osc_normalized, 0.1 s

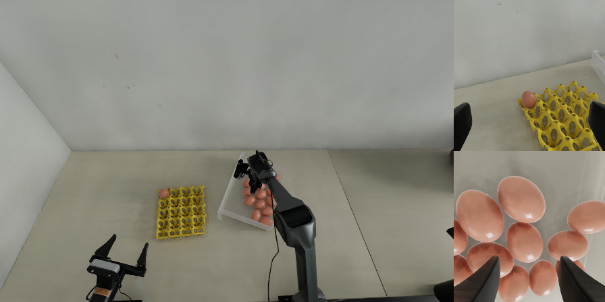R 480 -204 99, 23 -16 -96, 91 -33 27, 47. L 182 254 215, 97 -21 -12, -22 -97 -13, 99. Camera -49 -26 968, 63 -4 -78, -3 -100 3

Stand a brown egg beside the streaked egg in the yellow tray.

[-0.001, -0.003, -0.004, 0.004, 0.002, 0.003, 0.06, 0.000, 0.000, 0.000, 0.000, 0.000, 0.000, -1.00]
